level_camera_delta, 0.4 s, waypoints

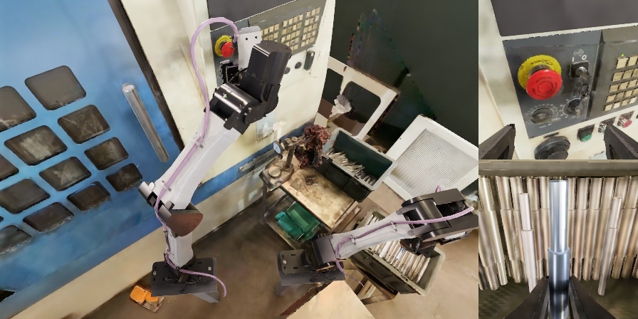R 613 968 235, 5 100 3, 73 -1 -69, 13. L -7 358 532, -25 17 95, 97 0 25, 66. Camera 1046, -2 83 56, 100 3 0

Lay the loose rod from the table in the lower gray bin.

R503518495501500500487 L500500500500500500501
